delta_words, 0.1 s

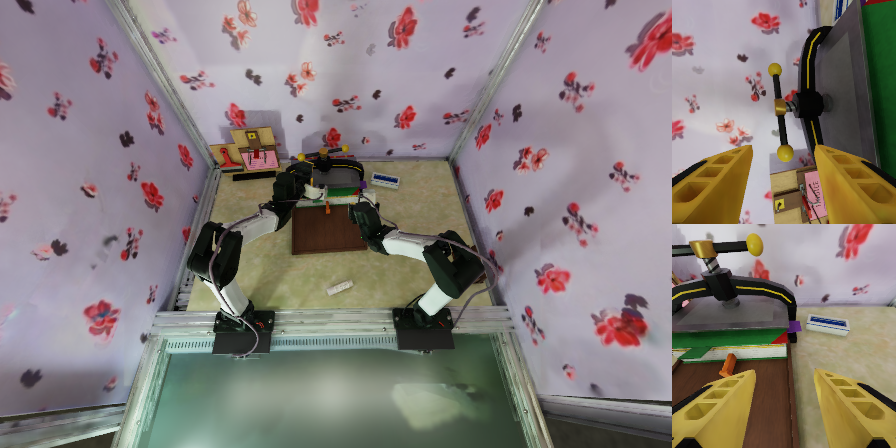R 100 816 560, -5 41 91, 100 0 5, 57. L -92 730 640, 39 20 90, -9 98 -18, 59. Camera 963, 0 86 50, 100 0 0

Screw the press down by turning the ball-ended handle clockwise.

R right 34 up 13 near 12 tipnear 4 ccw 1 tipright 1 open 1 L right 28 down 1 away 20 tipnear 1 ccw 1 tipright 1 open 2
